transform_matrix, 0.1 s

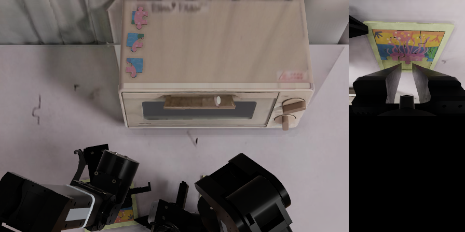R 271 61 12, 23 91 -34, -97 24 0, 0. L 332 127 19, 40 6 -91, -16 99 0, 19. Camera 7 3 1112, 41 -1 -91, -3 -100 0
right matrix: -0.081 -0.971 0.226 0.271 -0.332 0.240 0.912 0.061 -0.940 -0.001 -0.342 0.012; gripper: 0.000
left matrix: -0.903 -0.157 0.400 0.332 -0.143 0.988 0.065 0.127 -0.405 0.001 -0.914 0.019; gripper: 0.019

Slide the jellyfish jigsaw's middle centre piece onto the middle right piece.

right matrix: -0.081 -0.971 0.224 0.271 -0.331 0.238 0.913 0.061 -0.940 -0.001 -0.341 0.012
left matrix: -0.899 -0.163 0.406 0.332 -0.146 0.987 0.073 0.130 -0.413 0.007 -0.911 0.015; gripper: 0.020
